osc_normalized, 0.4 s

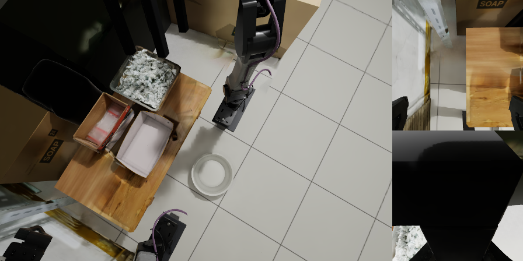R 333 -490 656, 78 35 -53, 9 -89 -45, 30. L 278 358 714, 48 0 -88, 0 -100 0, 90. Camera 5 -1 1260, 8 -16 -98, -88 -47 0

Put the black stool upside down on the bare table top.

[0.107, 0.660, -0.059, 0.123, 0.286, 0.315, 1.00, 0.164, -0.560, 0.010, -0.266, -0.264, -0.269, -0.88]
